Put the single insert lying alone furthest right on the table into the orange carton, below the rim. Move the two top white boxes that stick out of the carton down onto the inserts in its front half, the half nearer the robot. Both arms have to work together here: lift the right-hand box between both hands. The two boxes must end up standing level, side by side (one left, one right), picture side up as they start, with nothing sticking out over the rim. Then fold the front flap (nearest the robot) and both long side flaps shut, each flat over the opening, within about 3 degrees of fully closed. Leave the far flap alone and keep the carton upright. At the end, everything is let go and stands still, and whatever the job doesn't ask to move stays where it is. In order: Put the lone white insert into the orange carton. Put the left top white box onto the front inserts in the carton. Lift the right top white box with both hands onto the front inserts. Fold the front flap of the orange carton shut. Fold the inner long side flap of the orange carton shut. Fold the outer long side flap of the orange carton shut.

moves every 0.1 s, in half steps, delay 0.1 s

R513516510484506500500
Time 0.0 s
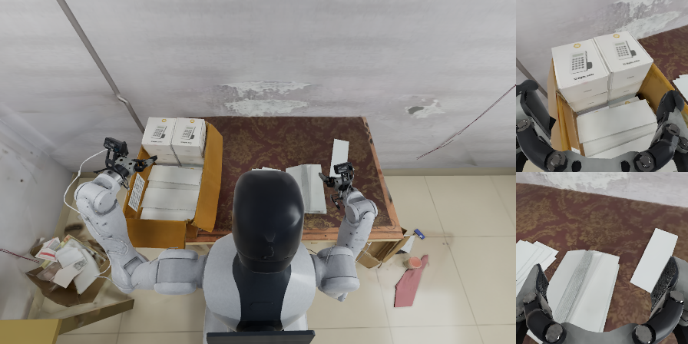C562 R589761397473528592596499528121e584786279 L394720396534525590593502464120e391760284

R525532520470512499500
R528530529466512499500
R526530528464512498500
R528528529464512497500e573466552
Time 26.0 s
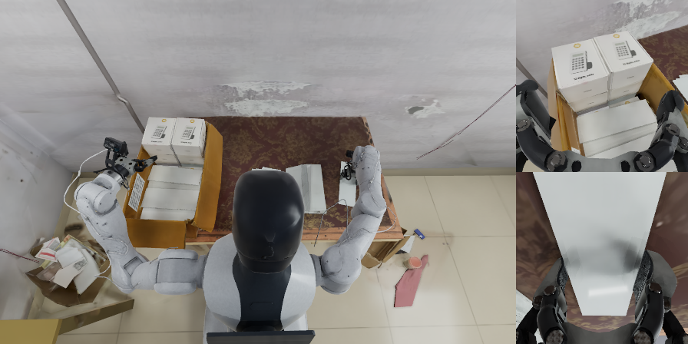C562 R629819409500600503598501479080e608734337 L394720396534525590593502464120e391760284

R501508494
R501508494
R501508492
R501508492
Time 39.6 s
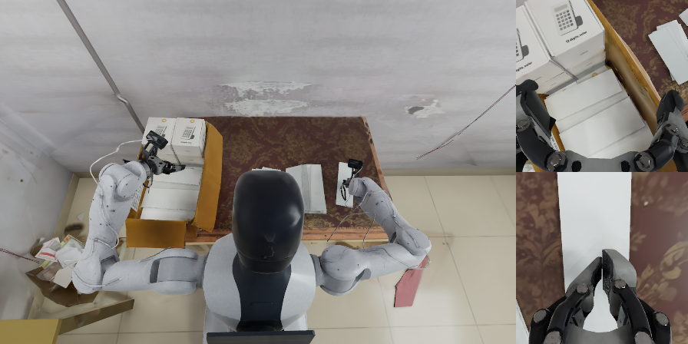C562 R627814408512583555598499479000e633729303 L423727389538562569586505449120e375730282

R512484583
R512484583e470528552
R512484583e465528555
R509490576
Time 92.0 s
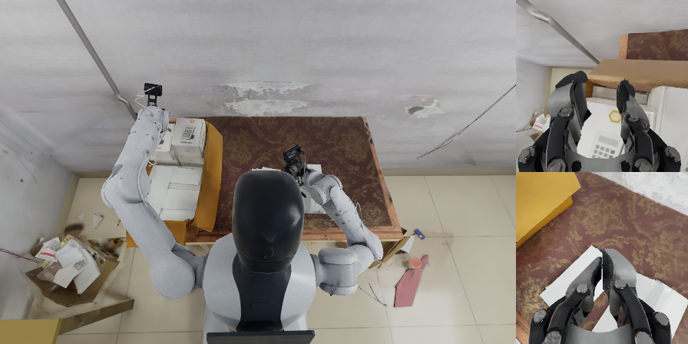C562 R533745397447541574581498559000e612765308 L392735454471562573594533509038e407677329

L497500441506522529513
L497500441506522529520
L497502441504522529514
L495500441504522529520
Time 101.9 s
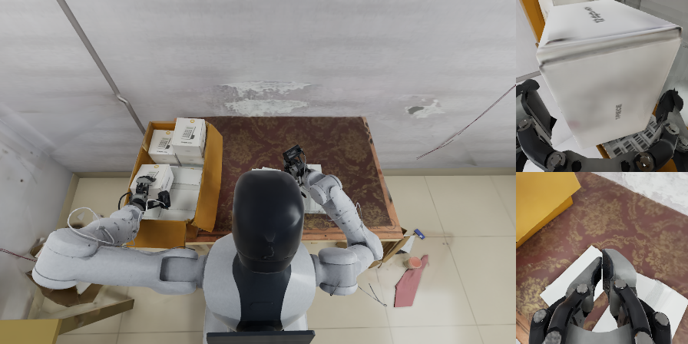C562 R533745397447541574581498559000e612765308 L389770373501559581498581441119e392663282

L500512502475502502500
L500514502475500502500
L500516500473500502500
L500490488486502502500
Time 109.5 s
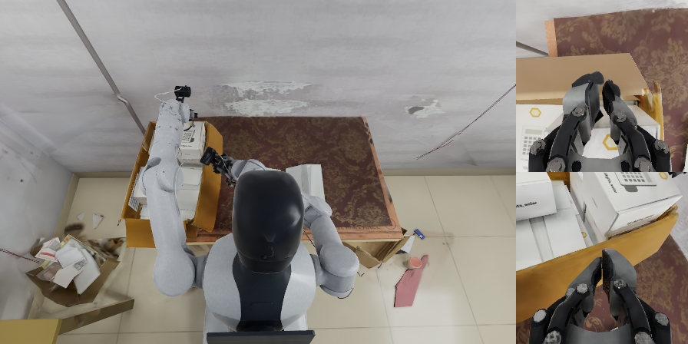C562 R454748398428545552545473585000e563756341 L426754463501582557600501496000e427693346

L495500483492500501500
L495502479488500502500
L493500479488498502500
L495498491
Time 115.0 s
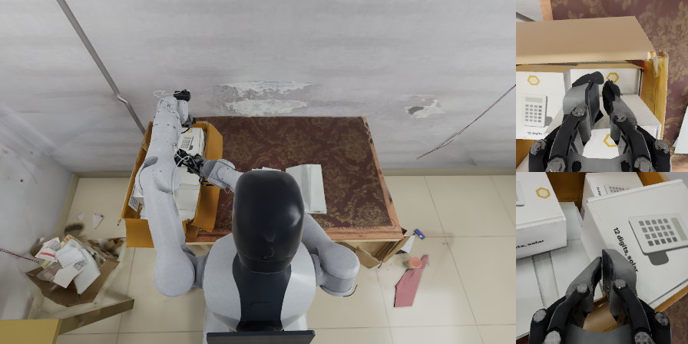C562 R425756402427546551541469586000e539749339 L425754454500590544600501497000e426687344

R506470477500502498500 L500482460490500500500
R504480450499502496500 L500496431482500501500
R502494438499502496500 L502504419480502501500
R502498438499502496500 L504506420480502501500
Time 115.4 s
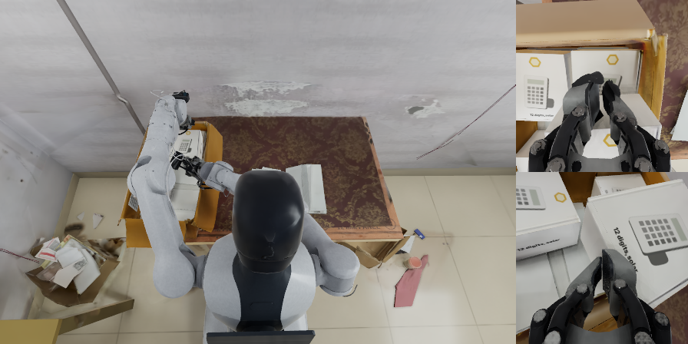C562 R425751393429549550540469586000e538749339 L425751444499593537600502497000e423681340

R502500460 L505506442486502500500
R502502460499502496500 L505508442486502500500
R502502448499504494500 L507510428482502499500
R498500461 L505510442486500500500
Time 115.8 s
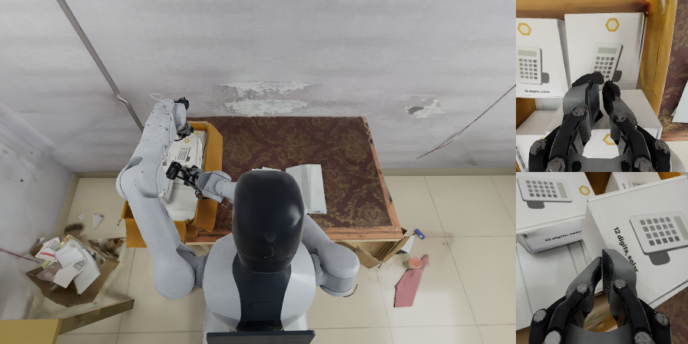C562 R425752381431552550539469587000e538751338 L425752432499596528600502496000e419674335

R500510464500500498500 L507520444486500500500
R503522454499502496500 L508530434484502500500
R503516468 L508526449486502498500e480496487
R500520472500502498500 L507530453488502498500e477500488
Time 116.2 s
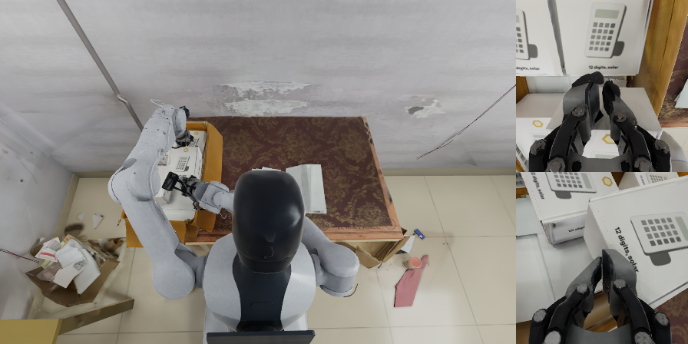C562 R424755372432554549538469587000e537753336 L425756422498598521600503496000e416671332

R501528466498502498500 L512540445486502498500
R500524472 L511534453488502498500
R502522486 L507534465492502499500
R503526492500504498500 L507540469492502499500
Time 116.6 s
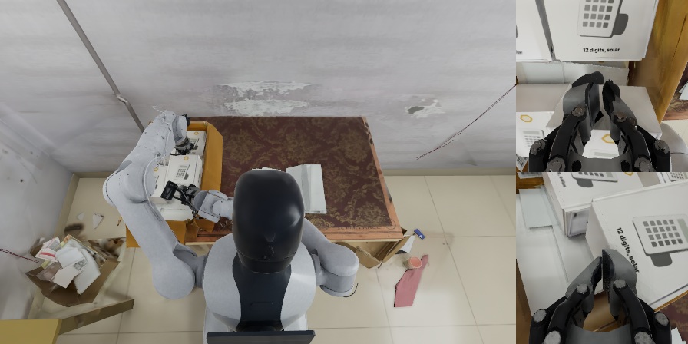C562 R423759366432556548538470588000e537755334 L426761416499599516600502496000e414672330

R503532490 L507542467490502498500
R504516499 L506528477494500499500
R503514507 L504526484
R504516513 L504526488
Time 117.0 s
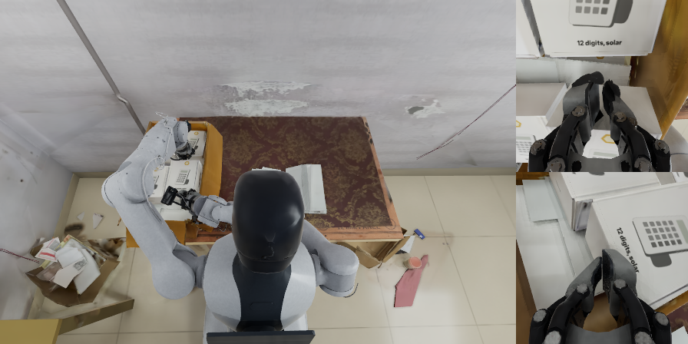C562 R423763363433556548537470588000e537757333 L426767413499599514600502496000e413673330

R506520511 L504528488
R506518513e502518486 L504526488
R504514513e500518486 L505522491
R504512511 L506522489
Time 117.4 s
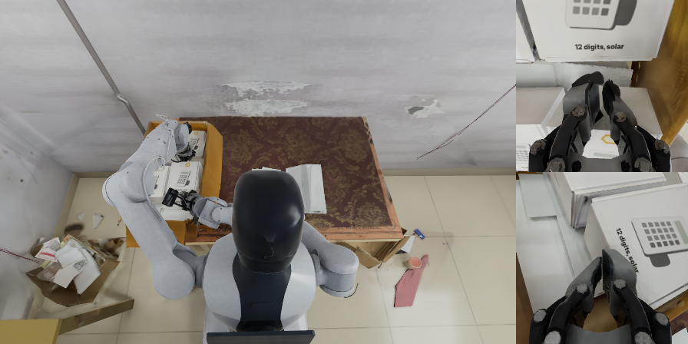C562 R424767363433557548537470588000e537759331 L426770413499599514600502496000e412674331

R502508510 L506522489
R504510513 L505520491
R506508513 L503514490
R506504513 L505508491
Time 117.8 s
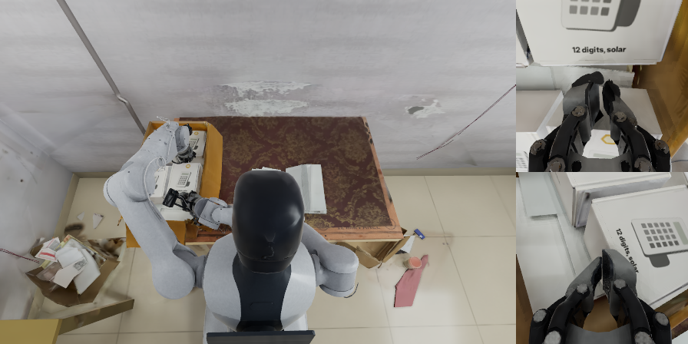C562 R423768363433557548537470588000e537760330 L426773413499599514600502496000e413675332

R504502513 L505506491
R504502513 L505506491
R504502513 L505506491
R504502511 L505506491
R504502511 L505506491
R504502511 L505506491
R504500513 L505506491
R504500513 L505506491
R504500511 L505506491
R504500511 L505506491
R504500513 L505506491
R502500500 L505500507
R500500490 L507494523
R506462485 L508448526
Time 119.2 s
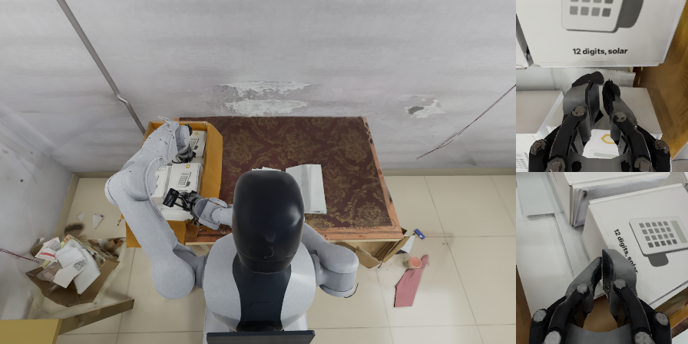C562 R424768364434556550539469587000e537760331 L426773414499599511600502496000e413674332

R513424482 L503406523
R536412505501502508500e507494509 L485386516516500498500
R555428525500506512500e531508511 L469388505524500500500
R564462534496508512500 L458408494524500500500
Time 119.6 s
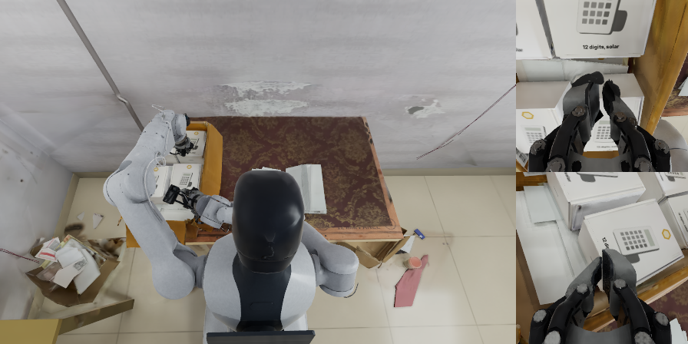C562 R431754364433554551542470586000e539759332 L423754415499598518600502495000e412670327

R558476533498508512500 L462424494525500498500e450474434
R558484533498508512500 L465432491523500497500e449484436
R534492517499504508500 L482458497514500498500
R537492520497506508500 L498482502506500499500
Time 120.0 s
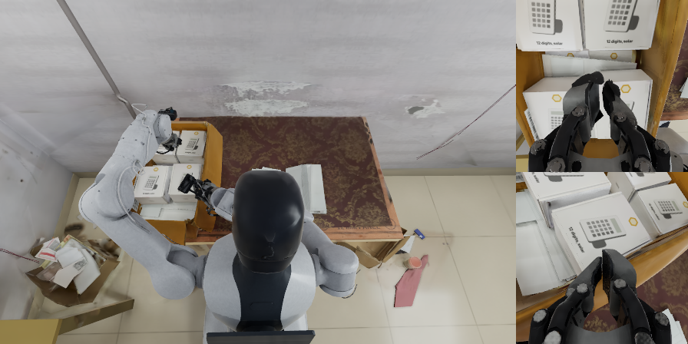C562 R441750371432549555549474584000e548762334 L417741414500595532600502496000e404665317

R547486523497506510500e545506509
R554486533498508512500e551504510
R533490521501506506500
R524494512499504506500
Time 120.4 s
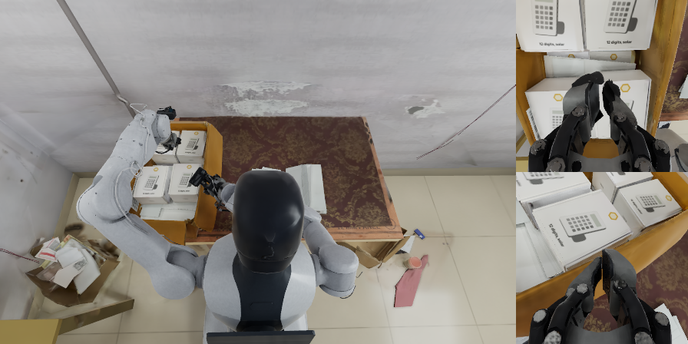C562 R449747376432545557554478581000e555763334 L417741414500595532600502496000e404665315

R524492512499502506500
R528494514497504506500
R523496512
R517498507497502504500e523496508
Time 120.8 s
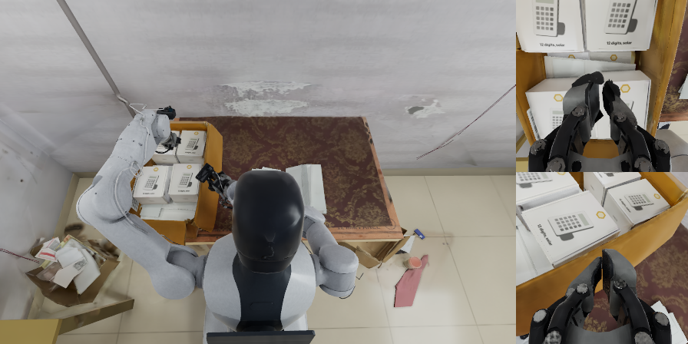C562 R454746379432543559557481580000e559764335 L417741414500595532600502496000e404665315

R513498506e523492510
R512498504502500502500
R512498502
R512500504498502502500
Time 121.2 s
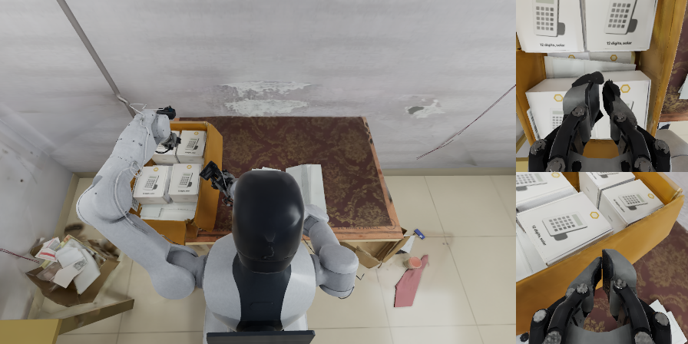C562 R457745380431542560558482580000e562763335 L417741414500595532600502496000e404665315

R510498503
R504500499
Re511494506
R500504498e509494505
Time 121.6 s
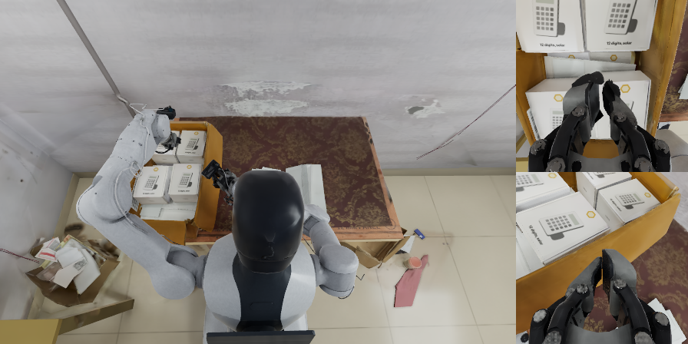C562 R458744381432542560559483579000e563763335 L417741414500595532600502496000e404665315

hold
R499502496
hold
hold
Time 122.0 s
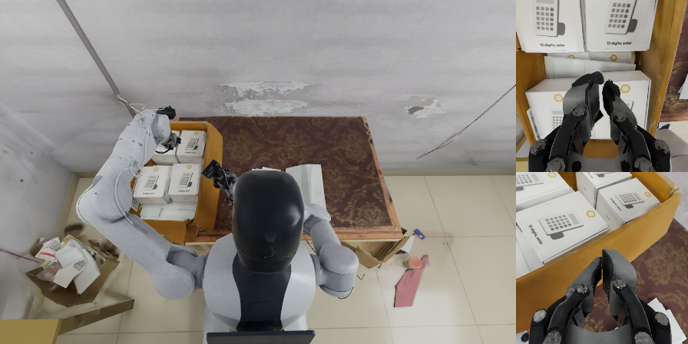C562 R458745381432542560559483579000e563763336 L417741414500595532600502496000e404665315

hold
hold
hold
R516506500499498504500 L484500475510500500500
R532512501499494506500 L467500452520498501500
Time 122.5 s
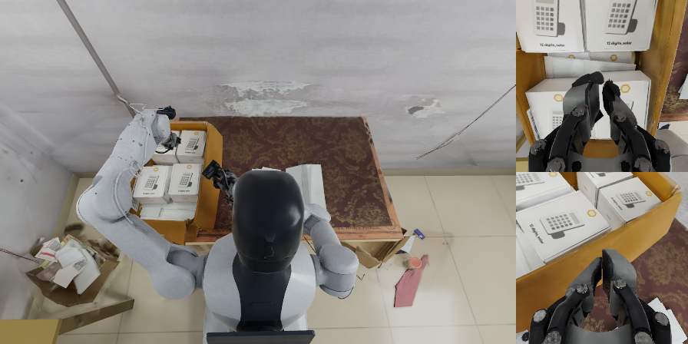C562 R458745380430541559558483580000e565764335 L415741413499594535600502496000e401665311

R544520503497494506500 L461500437520496499500
R532512503497498506500 L479500454512498498500
R530512503497498506500 L476498456514498498500
R534514501499494506500 L467498448520498501500
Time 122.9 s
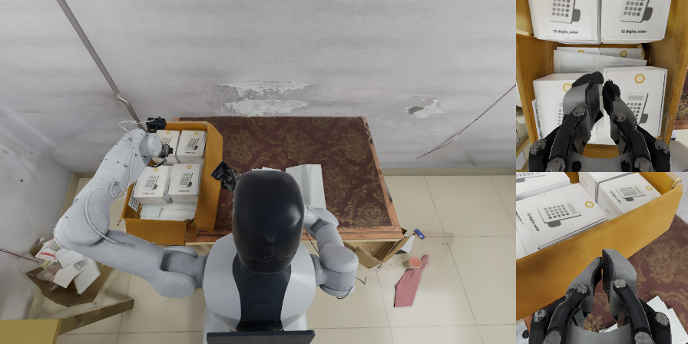C562 R465747380426539556555487582000e573767331 L408741403498588547600503499000e391668296

R542520502497496506500 L465500438522498499500
R530514503 L480498457516500498500e459548427
R528512502497496506500 L480498458516498498500e467550426
R534512501499494508500 L467496448520496499500
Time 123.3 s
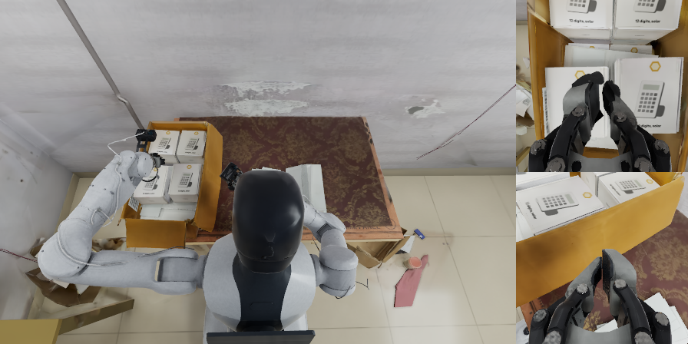C562 R471750380423537552552490585000e581770327 L401741393496581558600504501000e383675278

R546520505497496506500 L465498440523498497500
R530514503 L474496460516498498500
R526516504499498504500e519516469 L469498455514496500500
R526522500499494508500e524518459 L466498446520498501500
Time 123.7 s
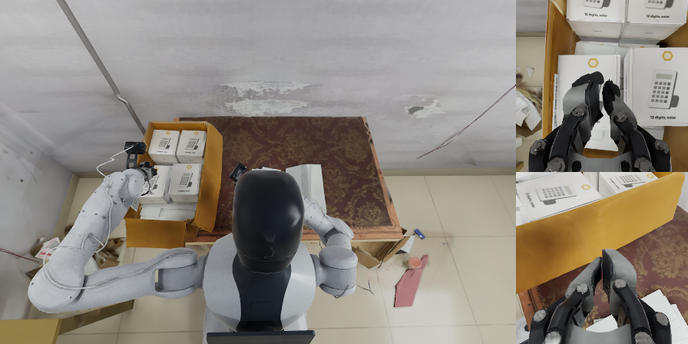C562 R477753380420534549550492586000e588772321 L396740384496572569600503502000e385677262

R534532503497494508500 L455500436520496501500
R525524506 L469502455512496500500
R523526506497498504500 L469502455514494500500
R522528503499496508500 L466500446520496501500
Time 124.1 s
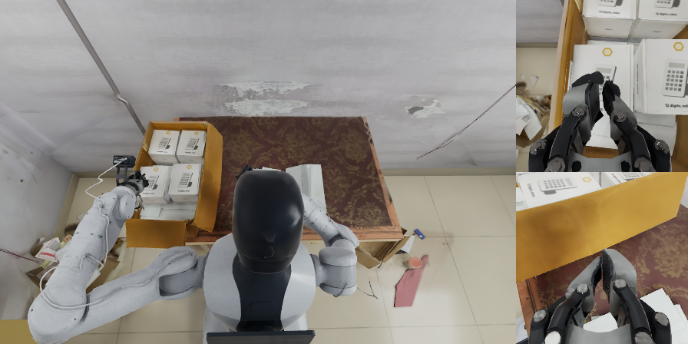C562 R482757380416531545546495589000e593774315 L389739375494562578600503505000e392674248

R527540506497496506500 L455504434520494499500
R520530503 L469504455514496498500
R511530506499498504500 L470506455514496500500
R503534507501496506500 L468504445518498501500
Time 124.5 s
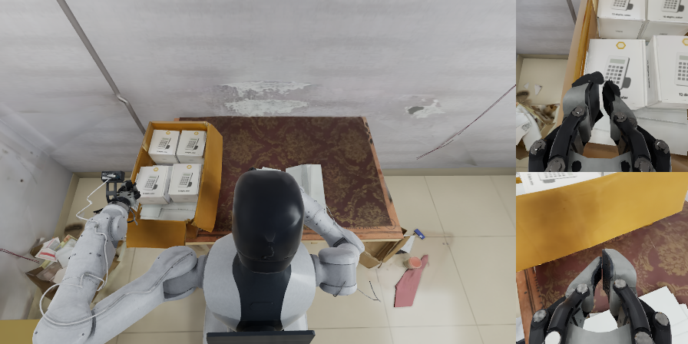C562 R485763380414527542543497590000e597775310 L382739365493551586600503507000e400673239

R505550509499496504500e496514471 L458508433518494499500
R503536505e493514479 L469506455512496498500
R499532504499500504500 L475512454510496498500
R495534505501498506500 L472514443514498500500
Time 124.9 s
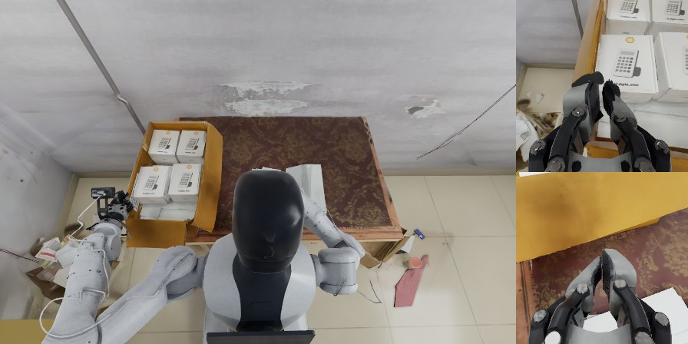C562 R485770382412524541542498591000e597776306 L377740354492541591600502508000e405675232

R495548505499496506500 L466520430516496500500
R496534501 L473514451510496500500
R494534501500498502500 L479522452506496499500
R490536502503496505500 L484528445510500500500
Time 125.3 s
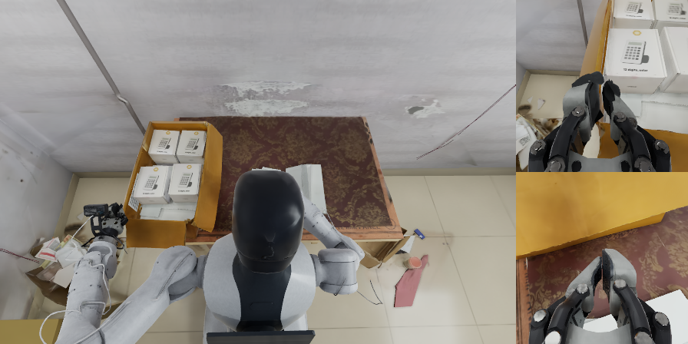C562 R484776382410521539540498592000e596777304 L373744344491533594600502509000e409677227

R488548502501496504500 L480534432510498498500
R491534503e483512491 L483524453506498499500
R492532501500498502500e481512491 L489528456
R491534505501498504500 L496536447504502501500
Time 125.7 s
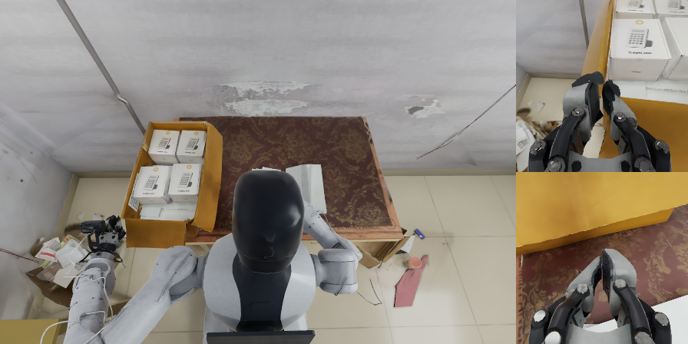C562 R482783383409518537537498593000e594779303 L371749333492528596600501508000e410681224

R491546507499496504500 L494544436
R491534503 L491532456502498498500
R490530502500498502500 L493530456502500498500
R483530504503498505500 L496538447504502501500
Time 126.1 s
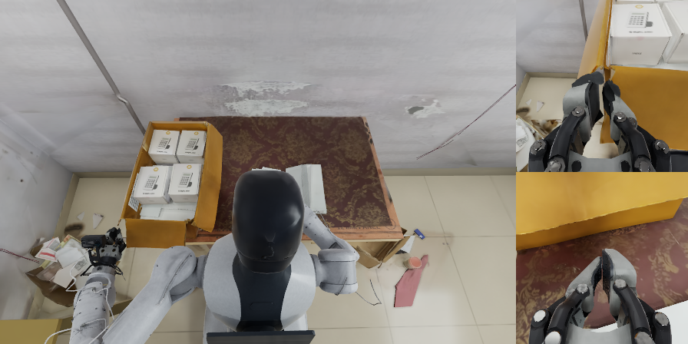C562 R480790384408515535536499593000e592780303 L371756324494525597600501506000e411685221

R479540503502496502500 L494546436504500501500
R486528500 L495532457
R483522504500498502500e474510498 L495532457502500498500
R475526502e466512499 L498538447
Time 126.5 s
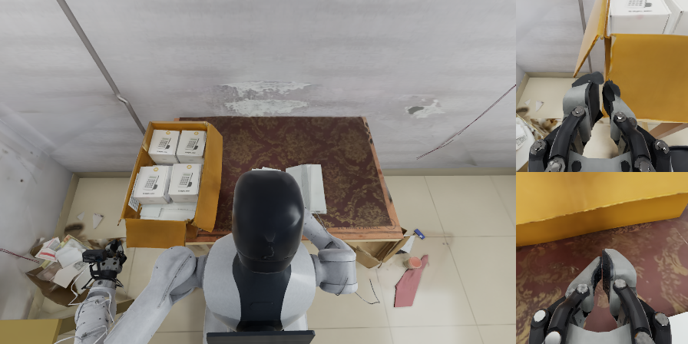C562 R477796384407513533533498594000e588781304 L371763314495522597600501505000e412690219

R471532504499498504500 L494548436502502498500
R480522501 L494532459
R475516502 L497542469500504500500
R467510503 L503556470502510500500
